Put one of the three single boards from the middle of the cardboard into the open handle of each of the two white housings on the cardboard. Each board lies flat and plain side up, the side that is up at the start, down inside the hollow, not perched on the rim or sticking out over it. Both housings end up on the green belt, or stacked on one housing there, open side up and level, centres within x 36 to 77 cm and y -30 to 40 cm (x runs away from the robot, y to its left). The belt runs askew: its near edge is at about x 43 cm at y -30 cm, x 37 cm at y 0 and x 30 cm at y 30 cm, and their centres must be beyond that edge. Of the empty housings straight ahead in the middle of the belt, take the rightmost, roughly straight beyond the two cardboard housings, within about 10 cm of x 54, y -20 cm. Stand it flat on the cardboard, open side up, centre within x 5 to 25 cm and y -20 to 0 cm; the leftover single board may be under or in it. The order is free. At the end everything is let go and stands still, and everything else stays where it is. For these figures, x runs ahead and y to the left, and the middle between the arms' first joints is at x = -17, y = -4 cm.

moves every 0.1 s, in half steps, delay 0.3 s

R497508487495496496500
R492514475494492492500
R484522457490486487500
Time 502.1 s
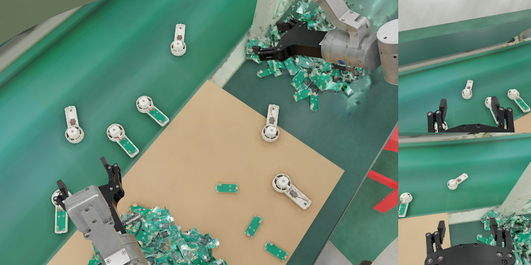C567 R536651365439558555566498575071e636643286 L452648294449524583585502552071e531642175

R481530445486482483500
R478530442487480481500e530464588
R486530449491480477500
R487530453494480476500
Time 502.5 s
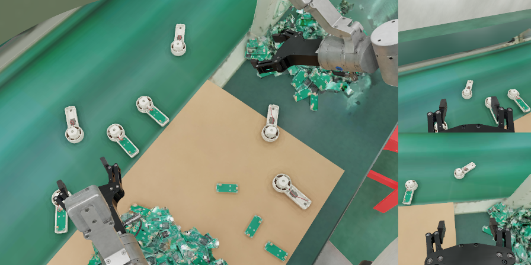C567 R534656357440566546561499580071e636642289 L452648294449524583585502552071e531642175

R485528453492480478500
R484530450491480477500e486456585
R483528455494480476500e474458580
R482526456495480478500
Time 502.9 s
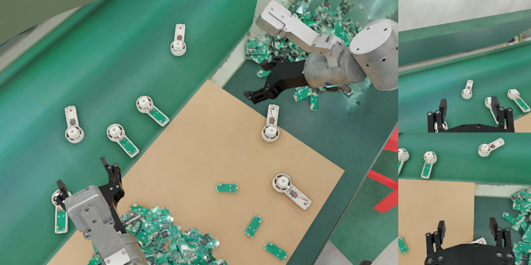C567 R530662346445577532550500587071e639636304 L452648294449524583585502552071e531642175

R482526453495482478500
R480528449495482478500
R476528448495480478500e439470551
R476526448495480478500e432470547
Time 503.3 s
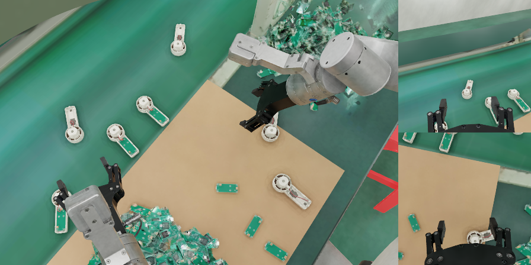C567 R527671332457589516535500594071e633628319 L452648294449524583585502552071e531642175

R477524452498480477500
R476526448498480477500
R475528445498480477500
R476526451498482480500e417462524
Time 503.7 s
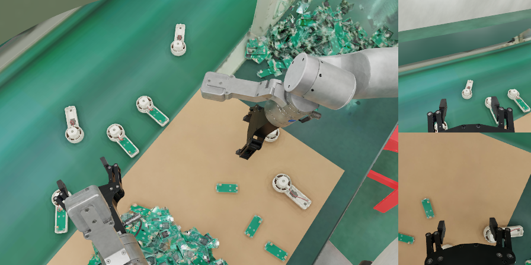C567 R524678320472596507522500598071e620623328 L452648294449524583585502552071e531642175

R478522458500484482500e424458522
R482512475502488486500
R485510477501490490500
R491514479501492490500
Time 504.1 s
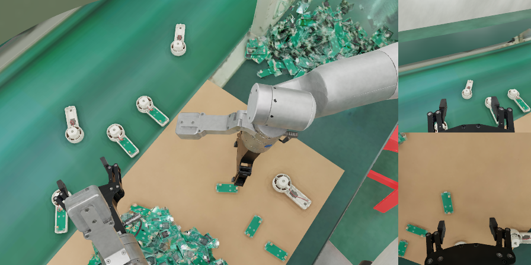C567 R521685308488599500509501600071e605619331 L452648294449524583585502552071e531642175

R493514481501494493500e458466509
R492510485502494494500e462458515
R492504501504494495500
R493502496
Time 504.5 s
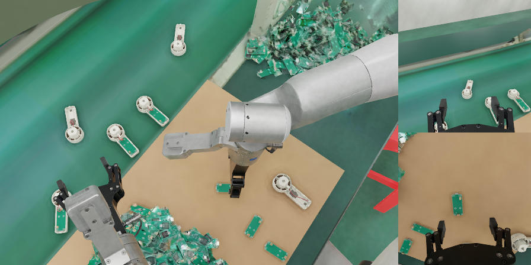C567 R519687304495600500503500600071e596616332 L452648294449524583585502552071e531642175

R498508496500498497500e481476507
R500514494e479470509
R496510505
R497506503
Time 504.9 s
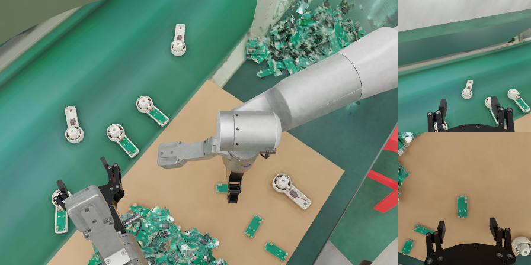C567 R518689300499600499499501600071e590611333 L452648294449524583585502552071e531642175

Re492492501
Re493492502
hold
hold
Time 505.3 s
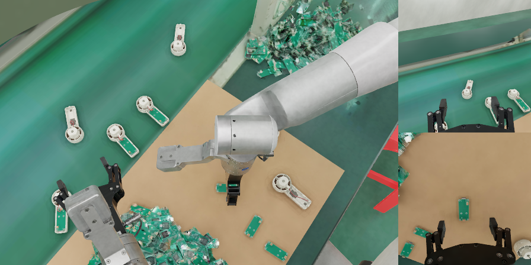C567 R518691300499600500499500600071e588608334 L452648294449524583585502552071e531642175

hold
hold
R495506496501504498460
R492514494501508498460
R495526493500506500468
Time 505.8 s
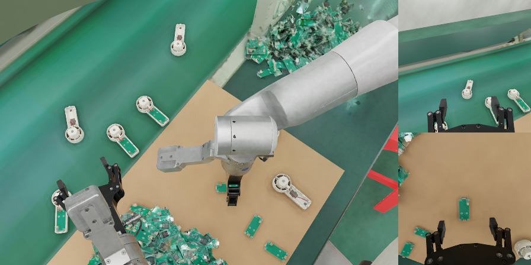C567 R518691300499600500499500600071e587607334 L452648294449524583585502552071e531642175

R501538496498502499486e483488499
R504540495497502497495e479480500
R498530509
R497520503
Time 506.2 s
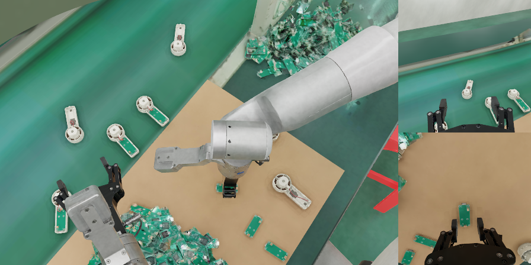C567 R517695299500600500503500600029e586608333 L452648294449524583585502552071e531642175

R504516495
R503510497e487484503
R503506497e485476506
R499500504503498500484
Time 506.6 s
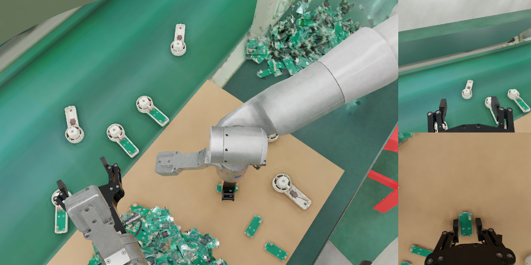C567 R516700300500600500503500600027e583606333 L452648294449524583585502552071e531642175

R500500503503498500484
R500500500500500500490
R500500500500500500494
R500500500500500500494
